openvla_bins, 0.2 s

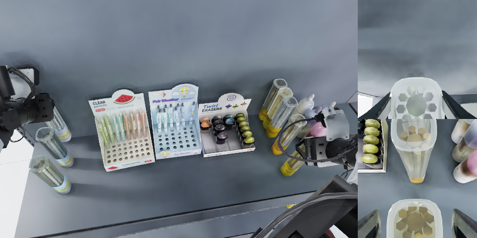R 352 73 629, -12 -1 99, 99 -11 12, 67. L -367 -40 634, -13 -22 97, 99 -11 10, 42. Camera 708, 0 -59 -81

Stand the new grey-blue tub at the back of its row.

128 129 129 127 128 129 173 127 136 142 127 128 128 0
